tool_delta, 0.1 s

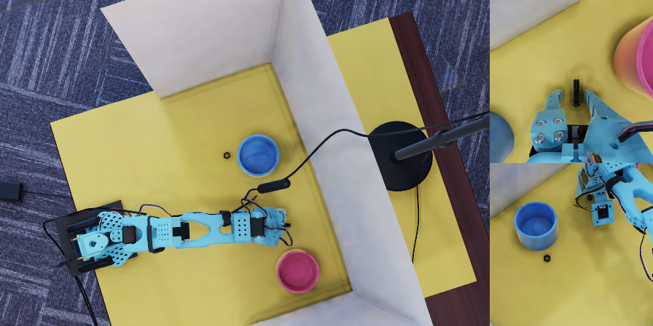R 68 1479 -17, 31 95 1, -15 6 -99, 27. Camera 1494, 0 100 7, 100 0 0

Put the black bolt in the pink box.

R498500504500501500473
